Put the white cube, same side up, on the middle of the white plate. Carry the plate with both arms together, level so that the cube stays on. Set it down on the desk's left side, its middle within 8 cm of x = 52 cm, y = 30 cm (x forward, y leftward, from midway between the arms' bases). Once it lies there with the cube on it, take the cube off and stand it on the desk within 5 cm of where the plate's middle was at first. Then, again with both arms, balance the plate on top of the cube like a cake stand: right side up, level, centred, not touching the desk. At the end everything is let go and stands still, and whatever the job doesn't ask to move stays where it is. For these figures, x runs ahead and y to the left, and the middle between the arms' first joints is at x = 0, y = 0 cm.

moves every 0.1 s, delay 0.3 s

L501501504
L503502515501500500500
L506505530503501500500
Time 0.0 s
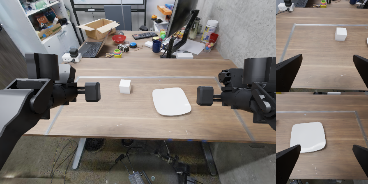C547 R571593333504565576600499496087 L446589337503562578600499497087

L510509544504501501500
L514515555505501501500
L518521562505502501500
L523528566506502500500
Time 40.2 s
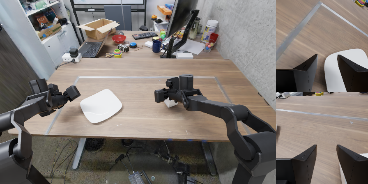C547 R529635379457552574590518539032 L406637368504564576587460530033

R432506492485499503500
R439506487486500502500
R447506484488500502500
R456506484490500501500
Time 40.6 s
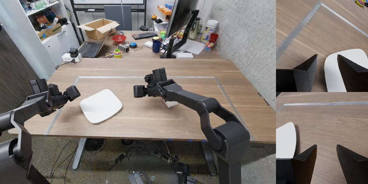C547 R501637379451563560587533536032 L406637368504564576587460530033

R468503487492500500500
R481502492495500500500
R493501497
hold
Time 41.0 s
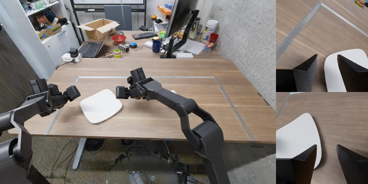C547 R482639374450570550586540531032 L406637368504564576587460530033

hold
hold
hold
hold
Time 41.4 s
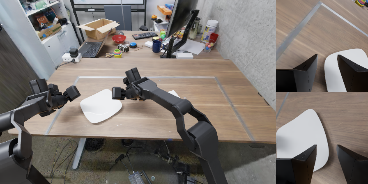C547 R477640372450573547587541529032 L406637368504564576587460530033

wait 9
R498504500 L502506501
R496508499 L505510503
R497512499 L506514503
R497511498 L505512502
R497509499 L505512501
R496509499 L506513502
R496511499 L506514502
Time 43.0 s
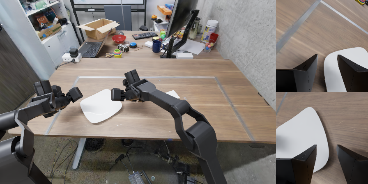C547 R477643372450573547587541529032 L408640369504564577587460529033

R497510498 L505511502
R496510498 L505511502
R496510499 L505512502
R496512499 L506515502
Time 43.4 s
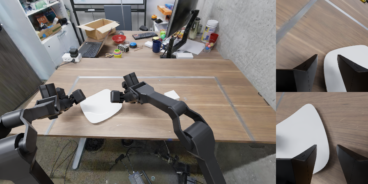C547 R475646371450573547587541529032 L410645369504564577587460529033

R497510499 L505511501
R496510498 L504510501
R496511498 L503511501
R496511498 L503510501
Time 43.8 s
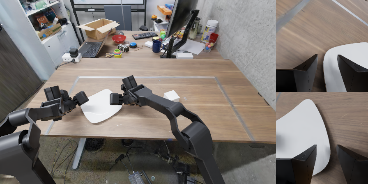C547 R473650371450573547587541529032 L412650370504564577587461529033

R497508499 L503508501
R498505500 L502505501
R499504500 L501504500
R499504499500500500473 L501502500500500500472
